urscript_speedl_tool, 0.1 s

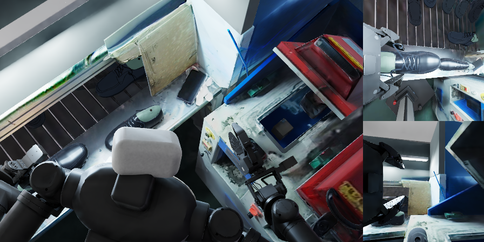R 160 1161 437, -45 -3 89, 1 100 4, 92. L -490 1382 335, 27 92 28, 65 4 -76, 82. Camera 1530, 0 93 37, 100 0 0

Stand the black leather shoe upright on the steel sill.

speedl(in_tool([0.000, 0.000, 0.000, 0.00, 0.00, 0.00]), a=5) # right
rq_move(0) # right
speedl(in_tool([-0.003, 0.002, 0.015, -0.02, 0.02, 0.00]), a=5) # left
rq_move(141) # left
